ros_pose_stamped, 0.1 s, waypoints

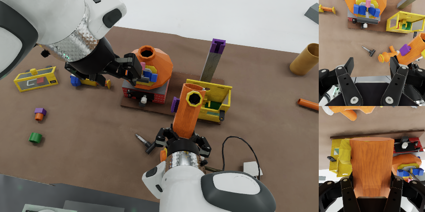R 358 -25 206, 75 6 -66, 1 100 10, 59. L 385 143 366, 20 -18 -96, 6 -98 20, 74. Camera 140 4 763, 45 8 -89, 19 -98 1
right_pose: {position: {x: 0.3583, y: -0.0252, z: 0.2061}, orientation: {x: 0.025, y: 0.911, z: 0.043, w: 0.409}}
right_gripper: {position: 0.0591}
left_pose: {position: {x: 0.3846, y: 0.1431, z: 0.3664}, orientation: {x: 0.990, y: 0.041, z: 0.099, w: 0.095}}
left_gripper: {position: 0.0743}

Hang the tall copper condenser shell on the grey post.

right_pose: {position: {x: 0.3543, y: -0.0136, z: 0.2022}, orientation: {x: -0.012, y: 0.895, z: 0.023, w: 0.445}}
right_gripper: {position: 0.0192}
left_pose: {position: {x: 0.3869, y: 0.1108, z: 0.3672}, orientation: {x: 0.992, y: 0.026, z: 0.080, w: 0.092}}
left_gripper: {position: 0.0745}
